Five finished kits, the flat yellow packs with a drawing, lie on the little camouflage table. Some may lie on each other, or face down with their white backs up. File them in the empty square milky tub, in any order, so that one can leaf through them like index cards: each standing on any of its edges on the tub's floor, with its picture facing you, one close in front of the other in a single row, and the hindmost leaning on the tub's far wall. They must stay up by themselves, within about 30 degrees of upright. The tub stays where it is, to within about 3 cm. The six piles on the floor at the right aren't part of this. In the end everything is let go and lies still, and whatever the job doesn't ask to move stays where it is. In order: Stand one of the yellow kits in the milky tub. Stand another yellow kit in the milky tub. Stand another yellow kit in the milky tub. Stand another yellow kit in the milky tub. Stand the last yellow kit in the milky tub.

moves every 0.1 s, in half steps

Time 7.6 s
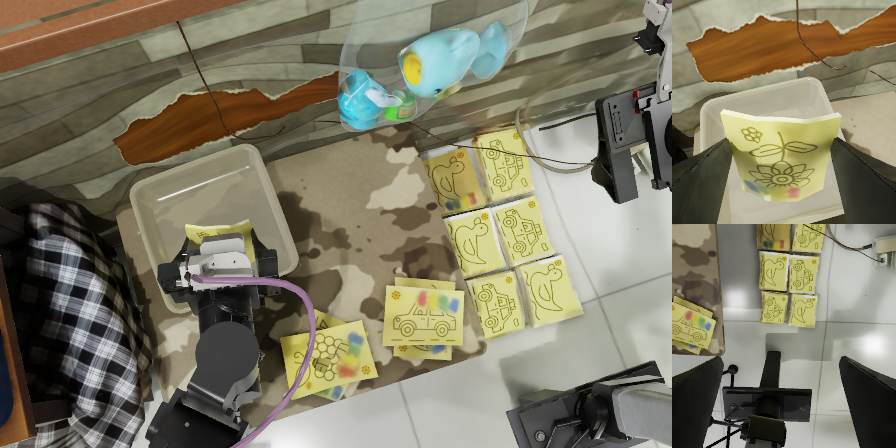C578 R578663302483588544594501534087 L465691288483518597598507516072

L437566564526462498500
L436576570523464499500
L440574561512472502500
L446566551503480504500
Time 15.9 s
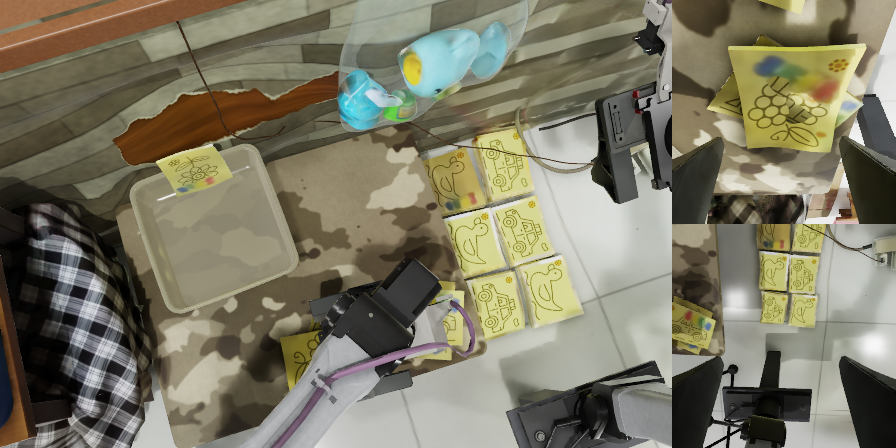C578 R578663302483588544594501534087 L500729253498600499525500403087

L512506490
L513504493
L513504493
L513504493
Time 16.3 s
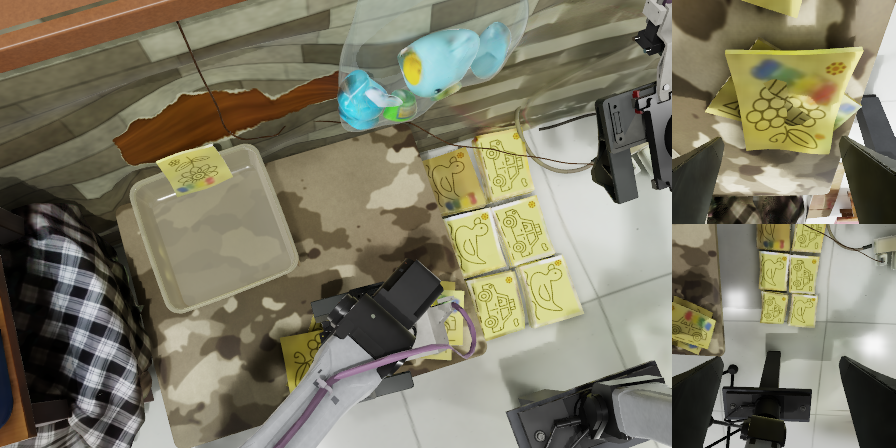C578 R578663302483588544594501534087 L500729252498600499525500403087

L508502493
L505502496
hold
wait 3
L495516493
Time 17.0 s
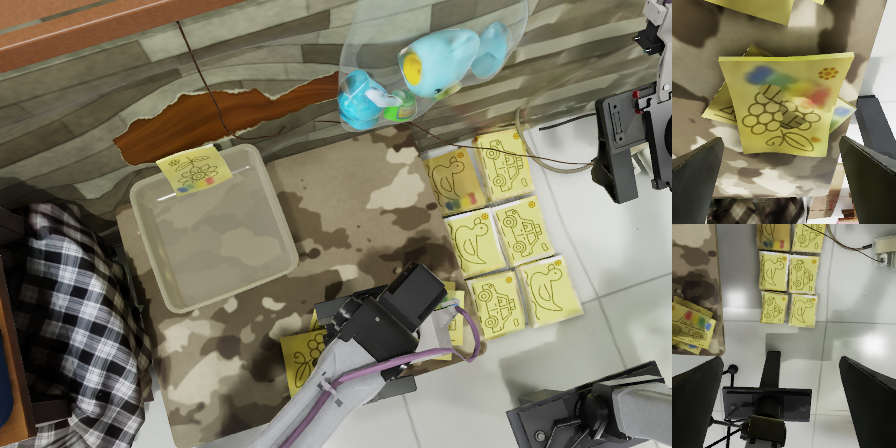C578 R578663302483588544594501534087 L501729252498600499524500403087

L491532486
L491534486
L498526495
L504516505
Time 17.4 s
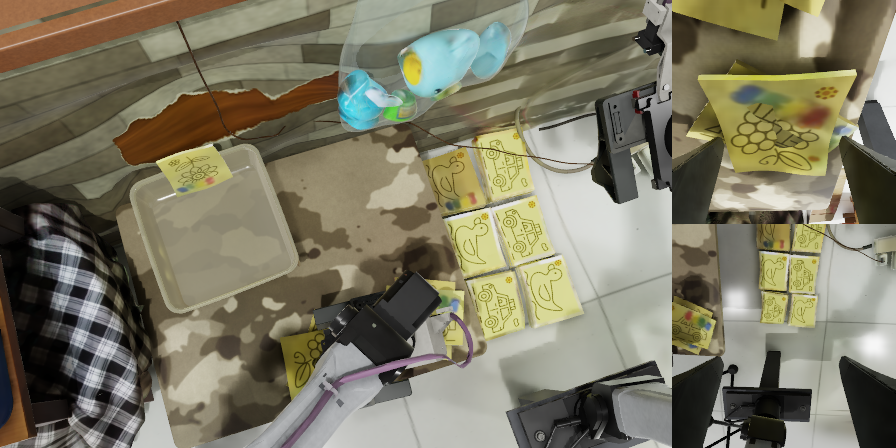C578 R578663302483588544594501534087 L500735250498600499523500403087

L504514505
L503510504
L503506504
L503504504
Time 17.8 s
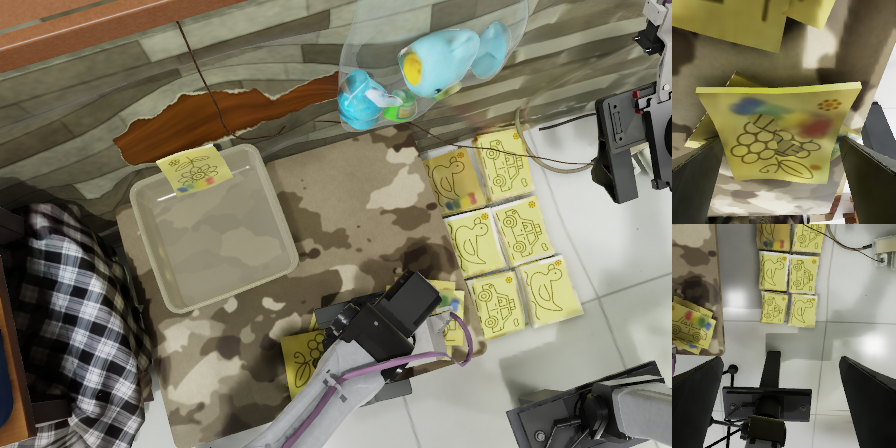C578 R578663302483588544594501534087 L501737251498600499523499403087

L503502504
L503502504
L503502504
L503502504
L503502504
L503502504
L503502504
L503502504
L503502504
hold
L503502504
hold
L503502504500502500482
L503504504500502500482
L501504503500502500489
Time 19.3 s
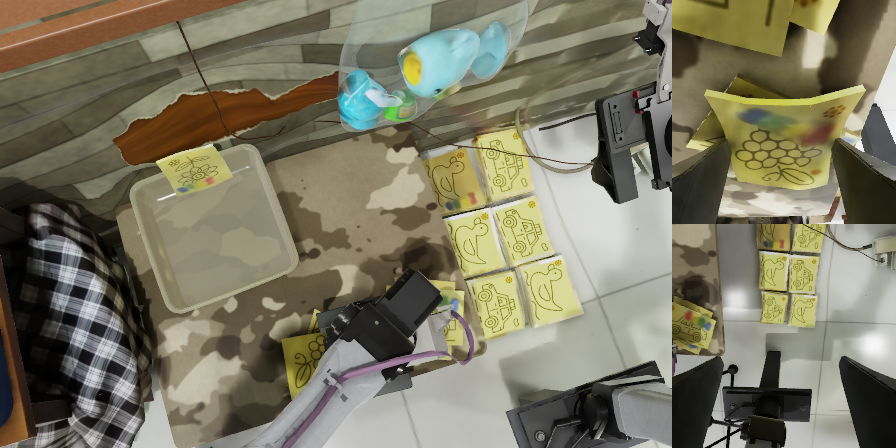C578 R578663302483588544594501534087 L501737251499600499524499403073

hold
L499496502
L497488501
L496472503
L495458504500500500500
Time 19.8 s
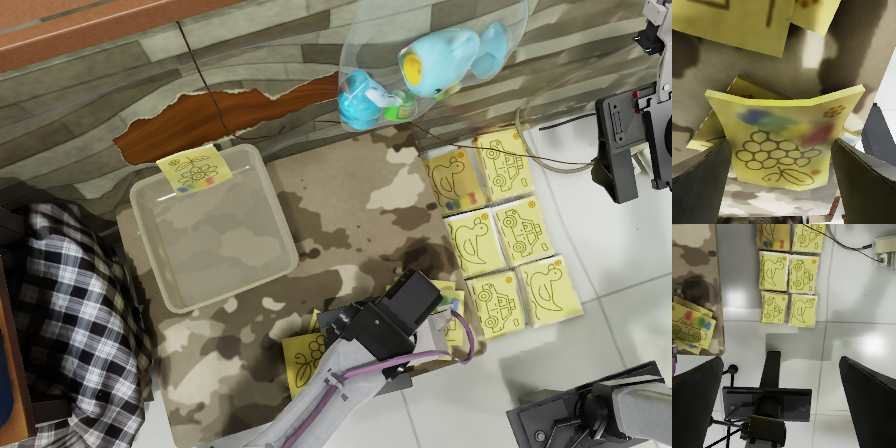C578 R578663302483588544594501534087 L501737251498600499524499403073

L492432511510492494500
L490408519519486490500
L479376527538470479500
L466346539556454471500
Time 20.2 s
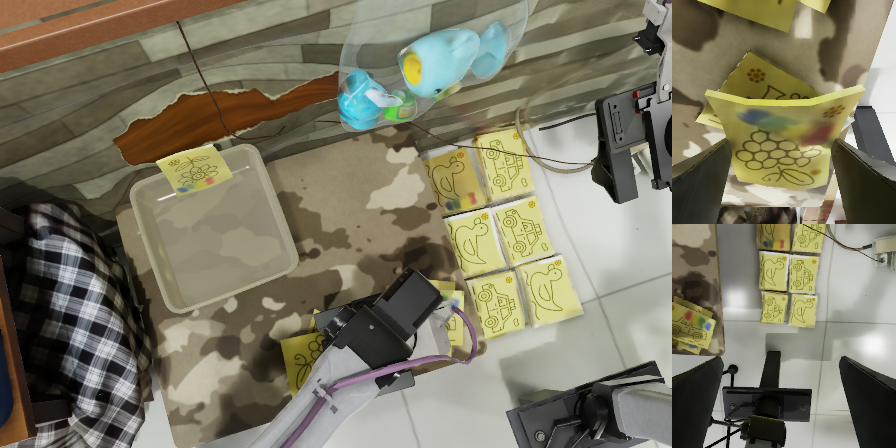C578 R578663302483588544594501534087 L501728252504600506530504405073

L448342543564444468500
L435354542562438472500
L422376540559436475500
L414386543558434476500
